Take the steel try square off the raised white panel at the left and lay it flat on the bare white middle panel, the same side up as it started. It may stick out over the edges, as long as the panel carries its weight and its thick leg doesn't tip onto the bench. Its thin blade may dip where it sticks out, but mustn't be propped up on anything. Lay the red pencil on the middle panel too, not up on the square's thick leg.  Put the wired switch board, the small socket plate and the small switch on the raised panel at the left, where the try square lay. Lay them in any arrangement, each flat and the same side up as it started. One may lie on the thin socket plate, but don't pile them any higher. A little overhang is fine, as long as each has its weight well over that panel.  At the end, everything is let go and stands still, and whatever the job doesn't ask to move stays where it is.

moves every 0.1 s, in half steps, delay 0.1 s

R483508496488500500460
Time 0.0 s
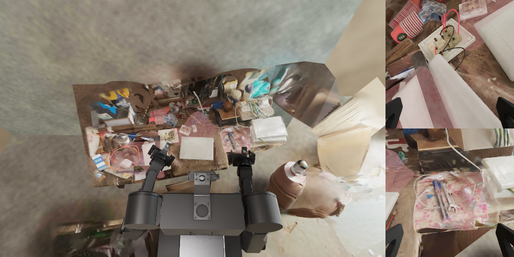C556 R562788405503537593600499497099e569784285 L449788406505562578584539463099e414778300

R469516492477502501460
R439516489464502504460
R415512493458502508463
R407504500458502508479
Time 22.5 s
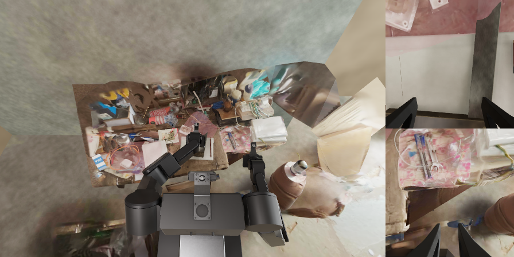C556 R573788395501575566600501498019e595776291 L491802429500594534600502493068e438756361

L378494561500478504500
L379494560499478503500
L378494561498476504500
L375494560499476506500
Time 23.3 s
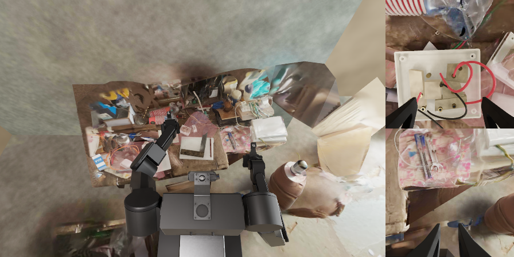C556 R573788395501575566600501498019e595776291 L453802449488594533598507517068e426747366

L487534501
L499534498
L505522497
L504512495
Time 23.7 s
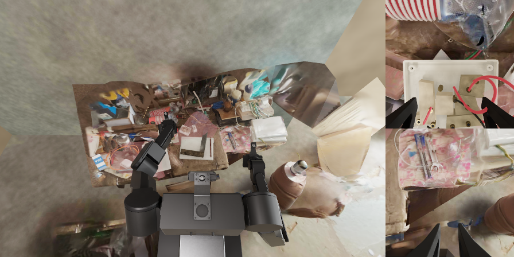C556 R573788395501575566600501498019e595776291 L451805451487593534598507518068e427747366

L501506497
L501506497
L502506496
L502504496
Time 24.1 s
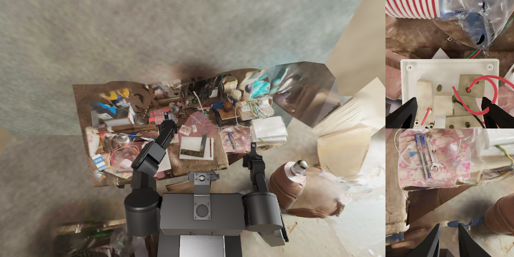C556 R573788395501575566600501498019e595776291 L451806450487594533598507518068e427747366

L503504498
L503502498
hold
hold
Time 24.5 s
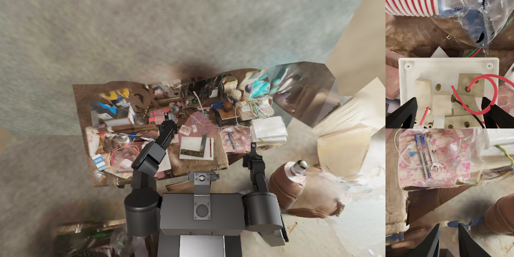C556 R573788395501575566600501498019e595776291 L451806450487594533598507518068e427747366

hold
L498506501500500500531
L497512502500500500531
L497512499498500501518
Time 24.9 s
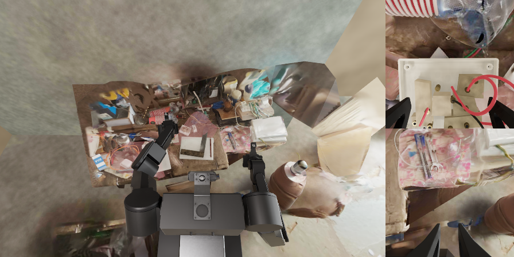C556 R573788395501575566600501498019e595776291 L451807450488594533598507518089e428747366

L496512498
L497514499
L499514498
L498514497
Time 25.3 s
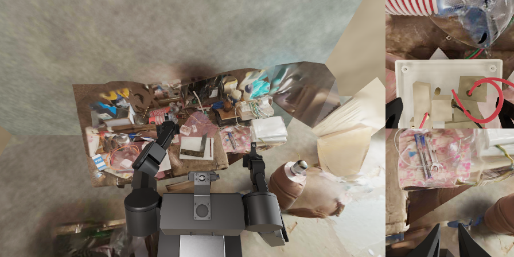C556 R573788395501575566600501498019e595776291 L451809450487594533598507518098e428747366

L499514498
L497512499
L499512498
L497510499
